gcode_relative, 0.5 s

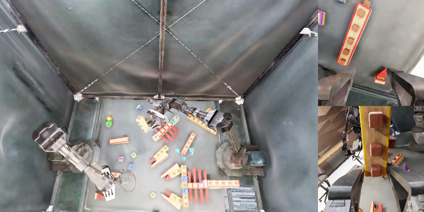R 115 71 242, -77 64 3, 52 66 -54, 30. L -171 269 110, 1 7 -100, -94 -34 -3, 54. Camera -220 17 1235, 43 -1 -90, 2 -100 2

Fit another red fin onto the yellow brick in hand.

T1 G91 G1 X0.0 Y0.0 Z0.0 A0.0 B0.0 C0.0 S0.0
T2 G91 G1 X-32.3 Y41.8 Z-7.3 A9.4 B4.4 C-7.1 S55.7
